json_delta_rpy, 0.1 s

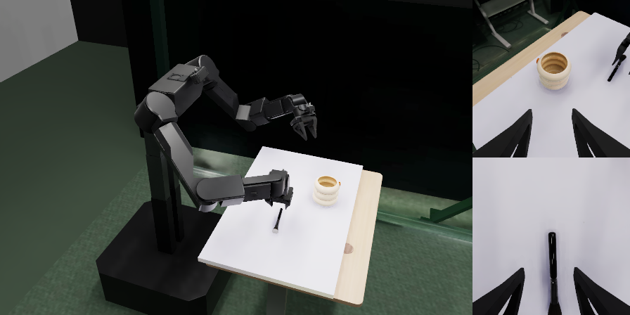R 588 -111 57, 0 23 -97, 100 7 1, 55. L 632 183 222, 56 -56 -61, -71 -71 0, 44. Base. Camera 915 -1474 1242, -29 77 -56, 94 35 0

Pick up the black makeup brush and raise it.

{"right": {"position": {"x": -1.8, "y": 3.9, "z": -4.3}, "rotation": {"roll": 0.9, "pitch": 0.5, "yaw": 0.1}, "grip": 0.56}}
